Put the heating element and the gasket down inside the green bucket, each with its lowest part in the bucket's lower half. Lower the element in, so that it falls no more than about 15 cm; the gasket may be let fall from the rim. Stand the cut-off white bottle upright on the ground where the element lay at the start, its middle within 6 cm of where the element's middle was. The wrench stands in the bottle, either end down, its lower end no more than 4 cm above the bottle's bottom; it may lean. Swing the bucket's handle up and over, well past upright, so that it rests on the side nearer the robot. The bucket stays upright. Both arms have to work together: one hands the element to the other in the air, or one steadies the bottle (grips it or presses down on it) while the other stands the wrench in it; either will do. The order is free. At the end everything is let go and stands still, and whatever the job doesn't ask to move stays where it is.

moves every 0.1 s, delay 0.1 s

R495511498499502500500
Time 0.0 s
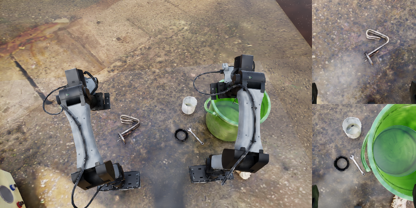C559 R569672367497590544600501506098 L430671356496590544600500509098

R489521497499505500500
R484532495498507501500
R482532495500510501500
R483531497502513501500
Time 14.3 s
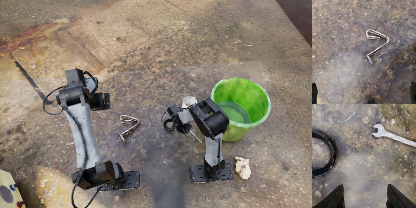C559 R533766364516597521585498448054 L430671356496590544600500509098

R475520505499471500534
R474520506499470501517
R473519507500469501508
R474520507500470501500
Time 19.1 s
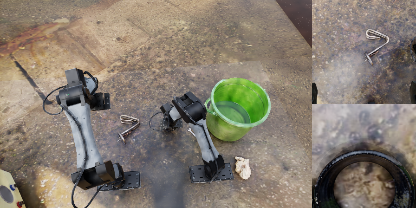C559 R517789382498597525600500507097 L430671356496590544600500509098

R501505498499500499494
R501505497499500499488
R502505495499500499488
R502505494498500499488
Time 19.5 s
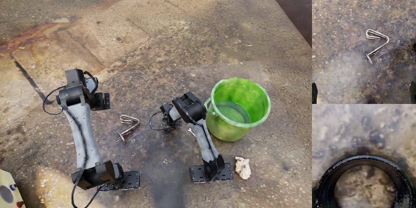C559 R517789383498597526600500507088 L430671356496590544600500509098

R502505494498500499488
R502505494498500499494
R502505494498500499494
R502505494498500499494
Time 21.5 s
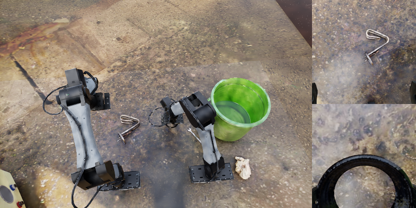C559 R518771380500598522600498507088 L430671356496590544600500509098

R496477507504500502500
R495478509505500502500
R494477511505500502500
R494477511505500502500
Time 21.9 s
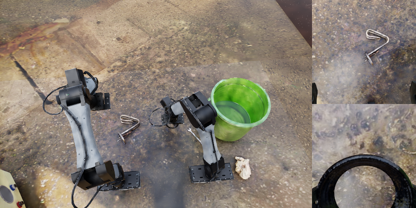C559 R519771379501598520600497507088 L430671356496590544600500509098

R494477511505500502500
R494477511506500503500
R494478511506500503500
R494478511506500503500
R494478511506500503500
R494478511506500503500
R494477511506500503500
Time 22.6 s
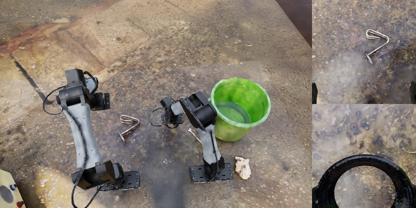C559 R519770379501598520600497507088 L430671356496590544600500509098

R495480510505500502500
R497487506503500501500
R498493503
R499494503
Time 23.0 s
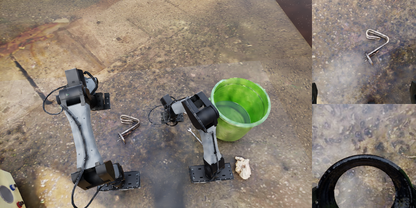C559 R518767380500597523600499507088 L430671356496590544600500509098

R499494503
R498494503
R498494503
R498494503
R499494504
R499494504
R498494504
R498494504
R501483504
R503473504
R507454504503500501500
R511440505503500501500
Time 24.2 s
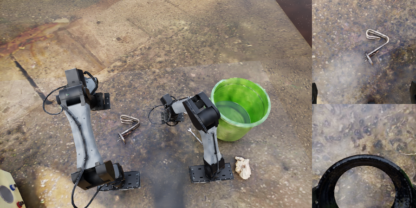C559 R518762380500597523600499507088 L430671356496590544600500509098

R516431503
R517430501501500500500
R522433496
R525436492498499498500
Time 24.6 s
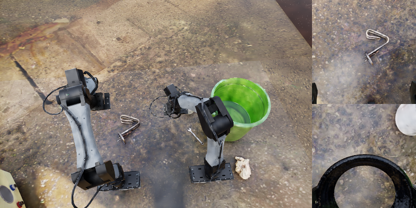C559 R522742384497596529600501506088 L430671356496590544600500509098

R533440490498499498500
R537442489498499498500
R544449489498499498500
R546454490498498499500
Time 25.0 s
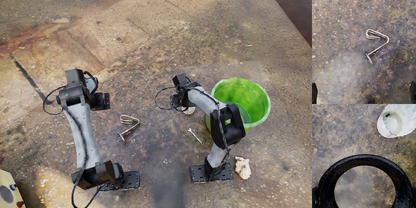C559 R533720384498595531600500505088 L430671356496590544600500509098

R545465490498497499500
R541472491498496500500
R536479492498496500500
R532482494499496500500
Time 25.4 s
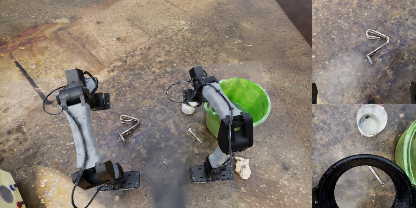C559 R548710383500595530600499503088 L430671356496590544600500509098

R534482496500496501500
R537481496501496501500
R536481498502496501500
R536483498502496501500
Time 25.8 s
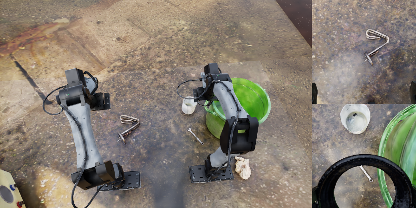C559 R562707382500596529600499503088 L430671356496590544600500509098

R536485498502495501500
R538487498503495501500
R525490499502495501500
R524495499502495501500
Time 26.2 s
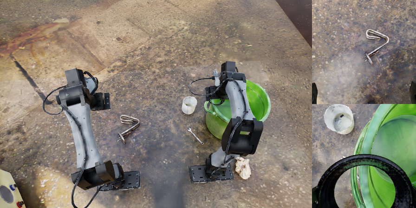C559 R573704381500595530600499503088 L430671356496590544600500509098

R527498500502495502500
R535501501502496502500
R541507502502497501500
R538514504502496502500
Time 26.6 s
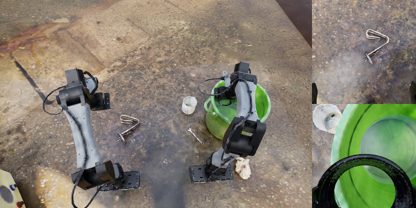C559 R586704380500595531600499503088 L430671356496590544600500509098

R528515505502495502500
R523519507502495502500
R518524507502495502500
R515526506501496502500
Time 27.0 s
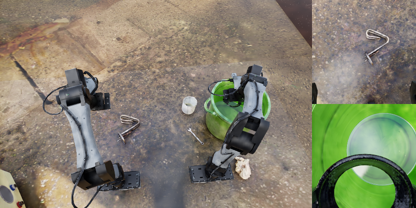C559 R595707380499595532600499504088 L430671356496590544600500509098

R512526504501497502500
R506517505501498502500
R502511505502498502500
R500508505501498502514
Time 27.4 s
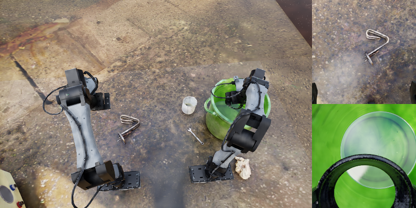C559 R599712380499595532600499506088 L430671356496590544600500509098

R499508503501499502510
R498509502500499503508
R498509501500500503500
R498508501500500503500
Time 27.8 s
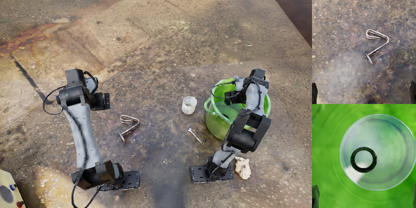C559 R599712381499594533600499507097 L430671356496590544600500509098

R498508501500500503500
R491499501499500503500
R484490502499500503500
R472477503498499500494
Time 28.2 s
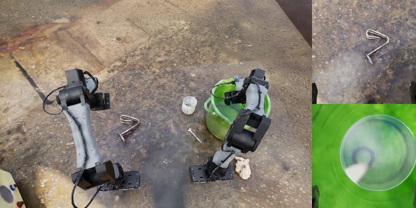C559 R598712381498595532600499507097 L430671356496590544600500509098

R464463505498500497494
R466460505497501492488
R473463501495503489488
R481475498493504486488
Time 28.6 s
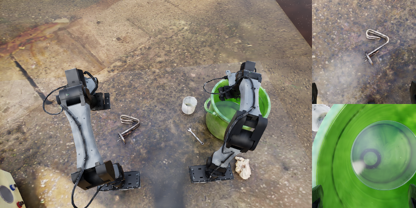C559 R587702384502595531599494512083 L430671356496590544600500509098

R484484497491505484488
R483496499489505481488
R481505502487505478488
R481515504486505475488
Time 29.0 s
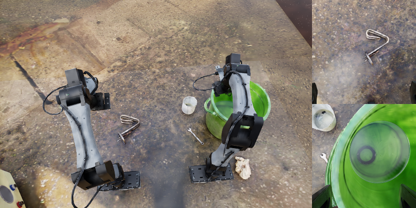C559 R579698385515595526597481514068 L430671356496590544600500509098

R481518505487505473488
R484519505490506472488
R484518507493506471488
R485518508496506471491
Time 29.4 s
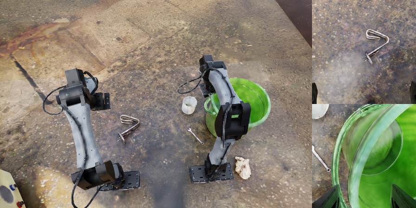C559 R568706388539591514589459520048 L430671356496590544600500509098

R484519509497506470500
R484520509499506470500
R483521509500506470500
R488524507501505473500
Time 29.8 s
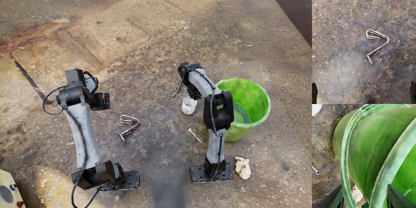C559 R559716391561579509576439521045 L430671356496590544600500509098

R493523505502505477500
R499519503502504481500
R504514502501503486500
R506510501500502489500
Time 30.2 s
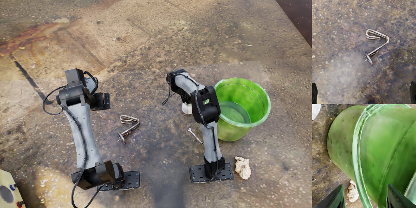C559 R556725393573568506566427519045 L430671356496590544600500509098

R506509500498500492500
R506509500498500493500
R506509500497499493500
R506507500498499494500
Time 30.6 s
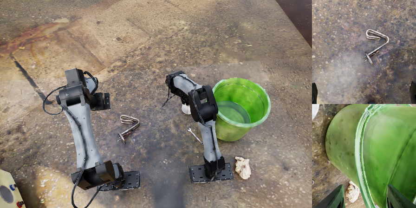C559 R557728393574567505565426519045 L430671356496590544600500509098

R506507499495499494500
R506508499491499494500
R506510498488499493500
R507509497486499494500
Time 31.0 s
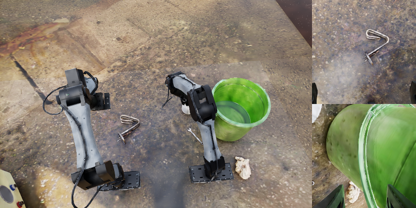C559 R556730393575566504564426521045 L430671356496590544600500509098

R508504494488499494500
R508499494491499495500
R507498494493499496500
R506498495494499496500
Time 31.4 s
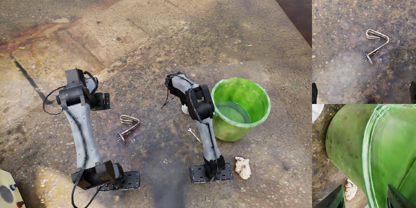C559 R557732394576565501562426526045 L430671356496590544600500509098

R506498495495500496500
R505498495495500496500
R505498495495500496500
R505498495495500496500
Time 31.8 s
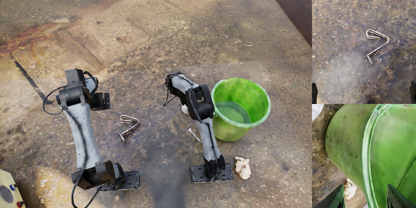C559 R557732394576564500562426527045 L430671356496590544600500509098

R505499496495500496500
R505499496495500496500
R505499496496500496500
R506500495495500496500
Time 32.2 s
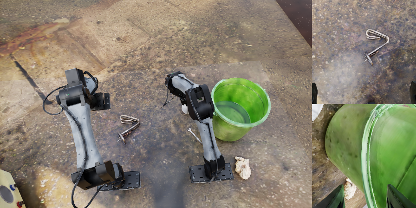C559 R557732394576564501562426526045 L430671356496590544600500509098

R506500495495500496500
R506500495495500496500
R505500495495500496500
R514507494495500496500
R521514495496500497500
R528520495497500497500
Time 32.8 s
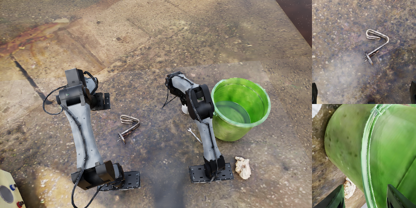C559 R559733393577564498562427528045 L430671356496590544600500509098

R531521497498499497500
R526516502501498497500
R522512505503497498500
R517507506504497498495
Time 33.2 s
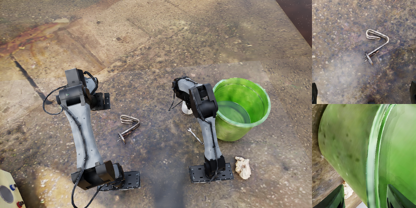C559 R567741390577563494562428530045 L430671356496590544600500509098

R515504506503497498495
R511497506504497497494
R507492506503497497494
R505490504503498497494
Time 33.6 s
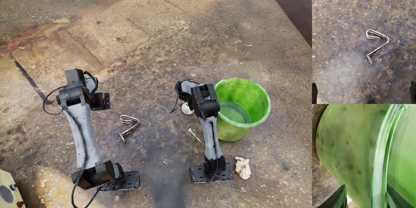C559 R571745391577563495562427531037 L430671356496590544600500509098

R503490504503498498494
R502490503503499498494
R502491503503499499494
R501491502502499499494
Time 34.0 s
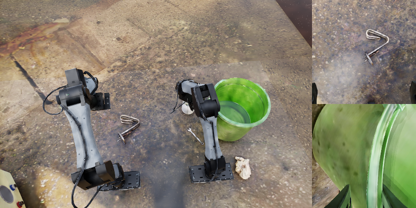C559 R571745391578562496560426531029 L430671356496590544600500509098

R500492502502499499494
R500493502502499500494
R499493501502499500494
R498494501502500501494
